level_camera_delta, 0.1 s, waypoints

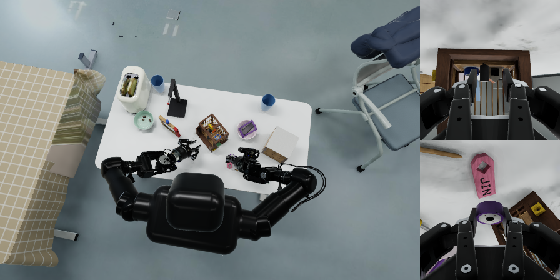R 111 1379 303, -28 86 44, -95 -32 3, 37. L -85 1390 381, 61 57 54, -66 0 75, 35. Camera 1444, -1 96 28, 100 1 0

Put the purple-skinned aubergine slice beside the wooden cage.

R438489489469552544497 L406495463500466500501
